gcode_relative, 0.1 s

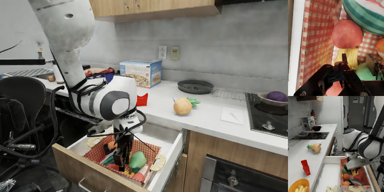R 424 42 90, -12 -7 -99, 85 51 -14, 40. Camera 173 -346 551, 64 68 -36, 73 -69 -1

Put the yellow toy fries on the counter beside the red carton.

G91 G1 X0.0 Y0.0 Z0.0 A0.0 B0.0 C0.0 S39.6
